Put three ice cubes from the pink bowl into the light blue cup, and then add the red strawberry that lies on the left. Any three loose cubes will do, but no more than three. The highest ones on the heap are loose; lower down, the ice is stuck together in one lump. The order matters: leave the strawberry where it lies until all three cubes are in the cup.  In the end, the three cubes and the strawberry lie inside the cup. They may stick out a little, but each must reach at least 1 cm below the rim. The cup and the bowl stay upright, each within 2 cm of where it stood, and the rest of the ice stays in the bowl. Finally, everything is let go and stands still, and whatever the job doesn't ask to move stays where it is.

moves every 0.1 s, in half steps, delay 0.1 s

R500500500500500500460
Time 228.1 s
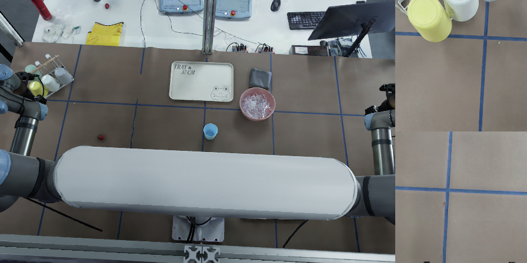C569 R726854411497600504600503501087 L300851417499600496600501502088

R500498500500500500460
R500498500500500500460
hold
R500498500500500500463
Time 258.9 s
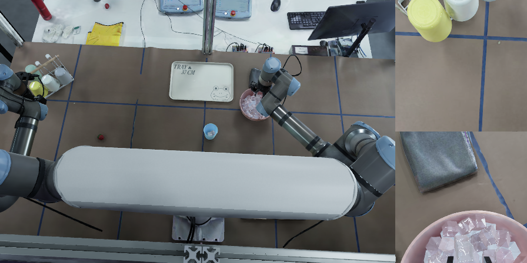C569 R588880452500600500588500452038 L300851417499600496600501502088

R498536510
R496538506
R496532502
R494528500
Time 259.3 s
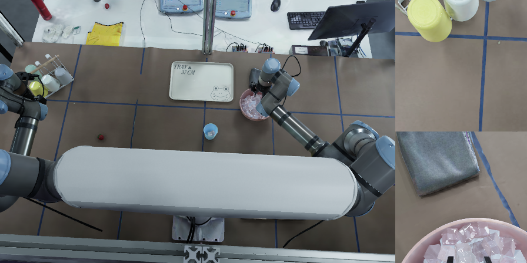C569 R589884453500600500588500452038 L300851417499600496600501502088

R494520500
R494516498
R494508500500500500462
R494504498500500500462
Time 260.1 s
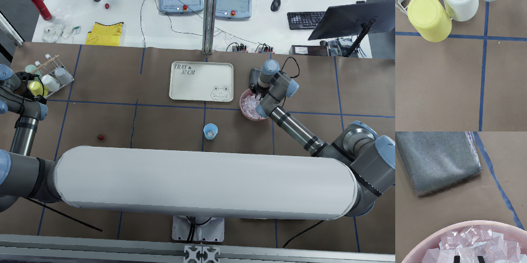C569 R589887453500600500588500452023 L300851417499600496600501502088

R498484500500500500477
R498468500500500500477
R492440496
R488416493
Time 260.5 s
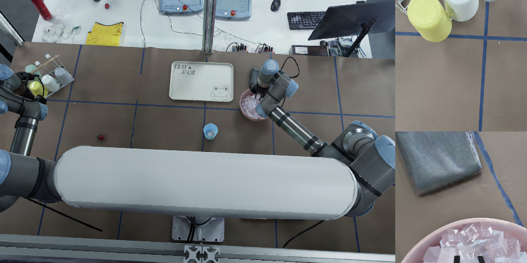C569 R588886453500600500588500452023 L300851417499600496600501502088

R479408487
R473410479
R477432483
R483454489
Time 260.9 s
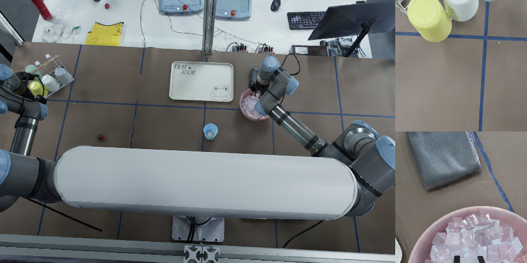C569 R585877451500600500588500452023 L300851417499600496600501502088

R492472494
R498484500
R500490502
R502492504
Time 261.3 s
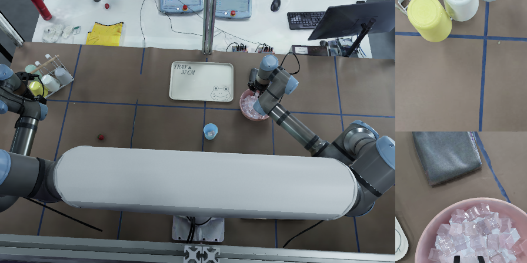C569 R584873450500600500588500452023 L300851417499600496600501502088

R502494504
R502496502
hold
hold
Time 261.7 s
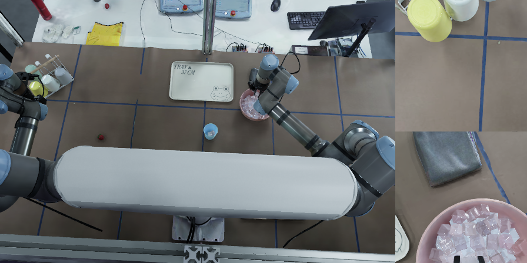C569 R584872450500600500588500452023 L300851417499600496600501502088

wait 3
R469508483
R391522441498498498490
R290536374
R302532381
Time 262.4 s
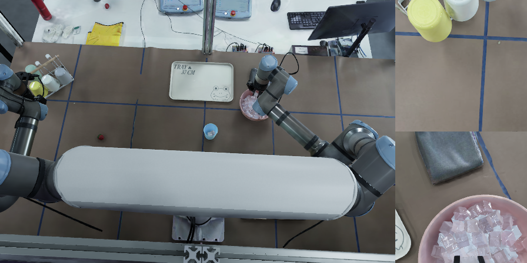C569 R580873448500600500588500452023 L300851417499600496600501502088

R235534322
R297524357
R257520309
R317512351
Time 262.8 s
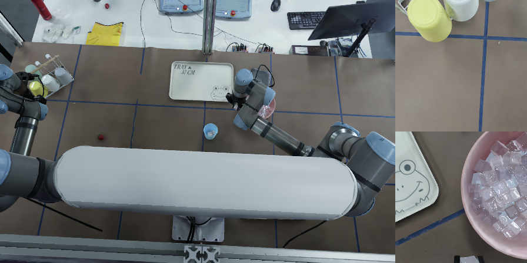C569 R552877430501600499588499453023 L300851417499600496600501502088

R301506325502500502490
R332500344
R374498380
R418496420
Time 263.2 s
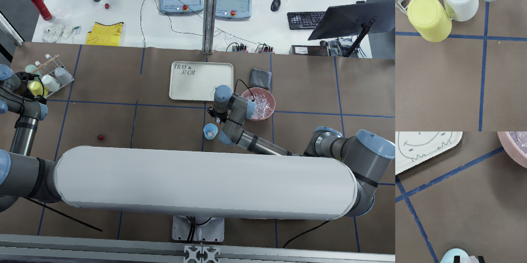C569 R529878411501600500588499453023 L300851417499600496600501502088

R454498454
R477498475
R489500488
hold
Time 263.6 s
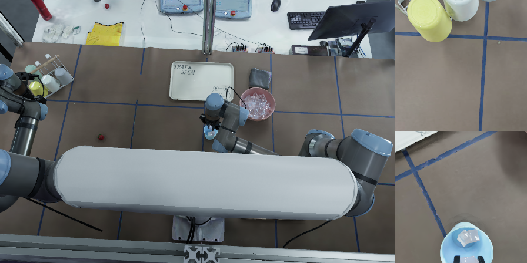C569 R521878403500600500588500453023 L300851417499600496600501502088

R504500504
R508500508
R508500510
R508500508
R508500508
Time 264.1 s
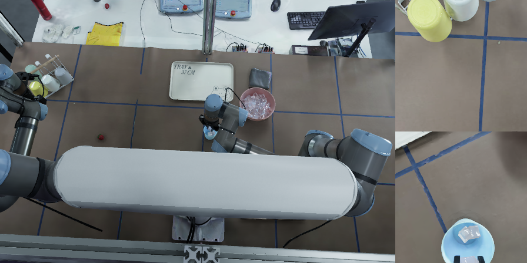C569 R521877402500600500588500453023 L300851417499600496600501502088

R506502506
R504502502
hold
hold
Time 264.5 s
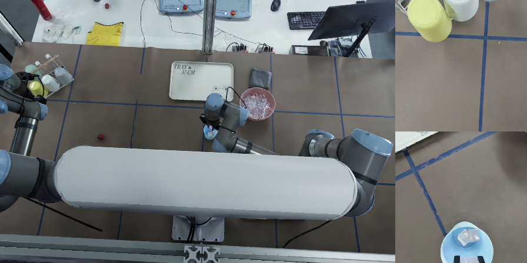C569 R522877403500600500588500453023 L300851417499600496600501502088

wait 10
R494510502
R492520502
R488530503
R488536503
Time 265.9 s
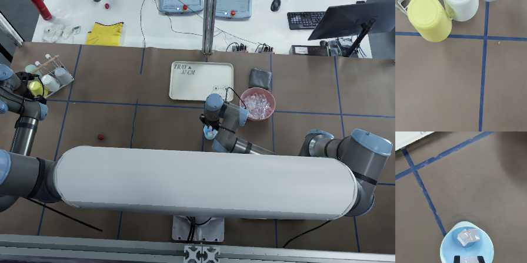C569 R521878403500600500588500453023 L300851417499600496600501502088

R490528502
R494528500
R496526500
R498526500
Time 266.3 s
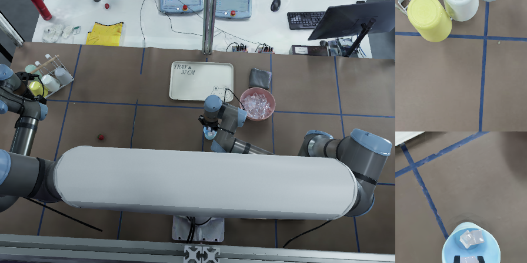C569 R520882403500600500588500453023 L300851417499600496600501502088

R500526500
R500526502
R502526502
R502524500
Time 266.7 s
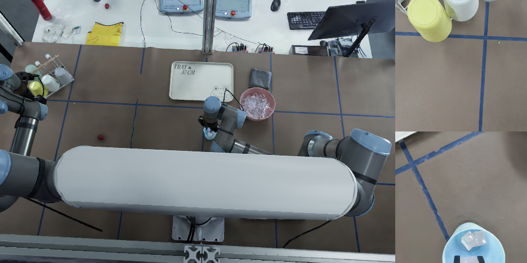C569 R519885403500600500588500453023 L300851417499600496600501502088

R502522500
R502520500
R504520500
R504518500
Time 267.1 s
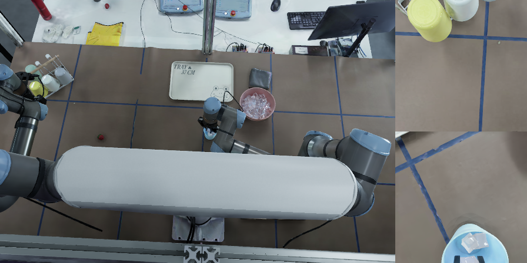C569 R519887403500600500588500453023 L300851417499600496600501502088

R504516500
R504514500
R502514500
R502512502
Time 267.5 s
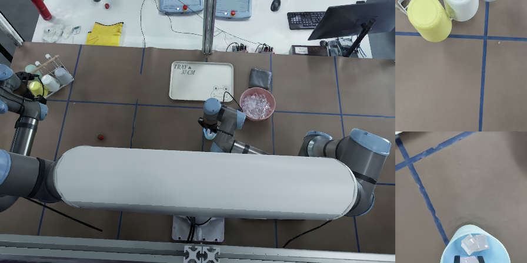C569 R519889403500600500588500453023 L300851417499600496600501502088

R502512502
R502512502
R502512500
R502510500
